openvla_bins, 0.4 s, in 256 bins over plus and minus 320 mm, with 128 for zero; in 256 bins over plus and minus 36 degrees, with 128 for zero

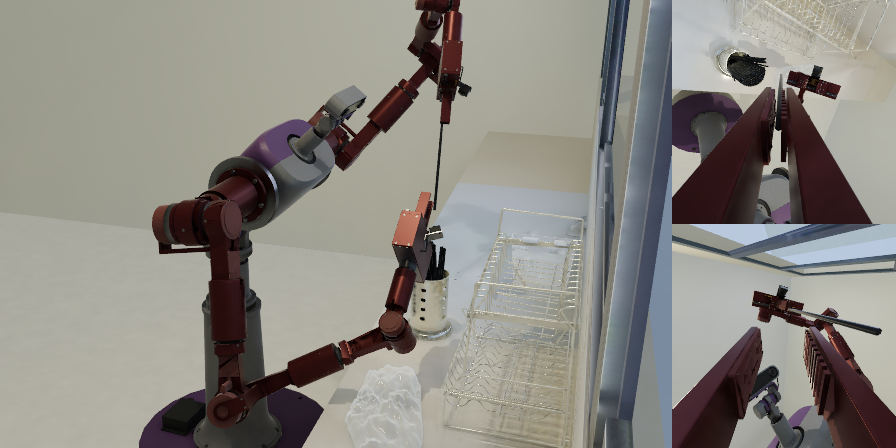R 198 -48 1752, 29 -84 45, 24 52 82, 27. L 256 -249 1873, -11 97 -22, -5 -23 -97, 4. Base. Camera 923, 0 -94 -34

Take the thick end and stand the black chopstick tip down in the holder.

128 128 128 128 128 128 72 132 123 127 89 165 141 4 128 128 128
